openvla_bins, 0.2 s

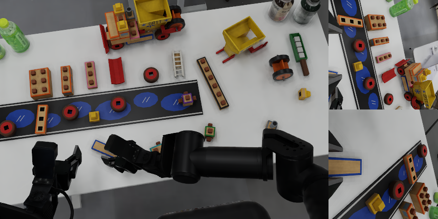R -169 130 1099, -71 -8 70, 38 -88 29, 40. L -265 104 932, 0 -53 85, 99 10 7, 63. Camera 1113, 0 -31 -95

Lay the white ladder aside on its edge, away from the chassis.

140 128 117 128 128 129 99 140 131 130 133 124 127 152
